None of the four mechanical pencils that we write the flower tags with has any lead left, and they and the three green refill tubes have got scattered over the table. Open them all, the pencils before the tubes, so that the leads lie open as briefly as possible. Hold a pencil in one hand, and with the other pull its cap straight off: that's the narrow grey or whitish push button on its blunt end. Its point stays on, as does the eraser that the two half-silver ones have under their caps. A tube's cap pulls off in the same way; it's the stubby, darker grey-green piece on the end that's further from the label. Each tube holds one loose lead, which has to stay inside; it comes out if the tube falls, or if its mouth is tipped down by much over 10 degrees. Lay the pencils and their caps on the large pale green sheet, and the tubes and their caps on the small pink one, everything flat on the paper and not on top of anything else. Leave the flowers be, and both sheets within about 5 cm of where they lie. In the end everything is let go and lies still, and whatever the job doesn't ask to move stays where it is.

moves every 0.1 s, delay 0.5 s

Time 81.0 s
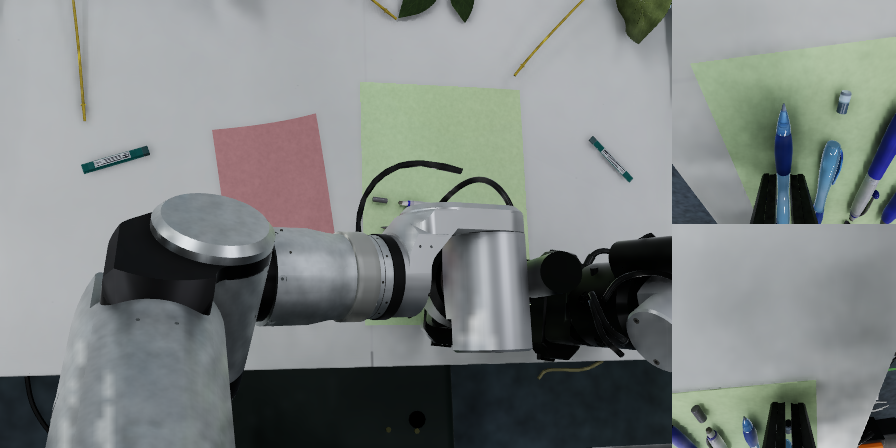C576 R590710260478598503490501401004e637624207 L565709263516599499510499599010e494623256

hold
hold
hold
hold
R500500500500500500518 L500500500500500500514
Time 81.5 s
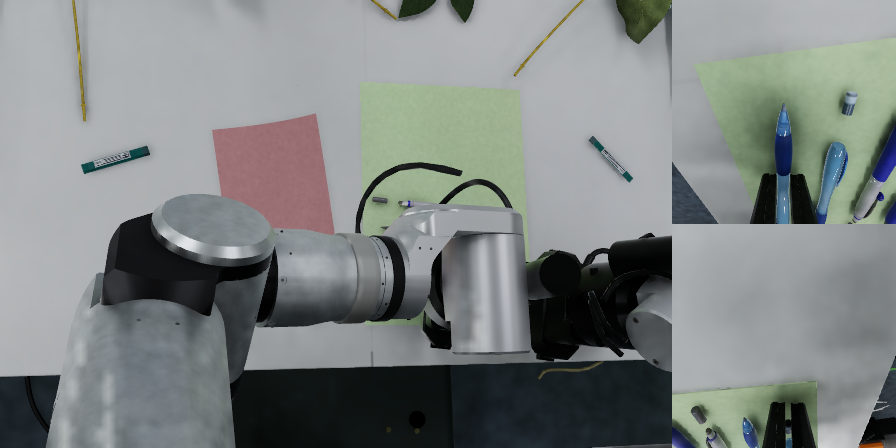C576 R589710260478597503490500401004e637624207 L565709263516599499511499599010e494623256

R500500500500500500518 L500500500500500500512
R500500500500500500511 L500500500500500500510
hold
hold
hold
hold
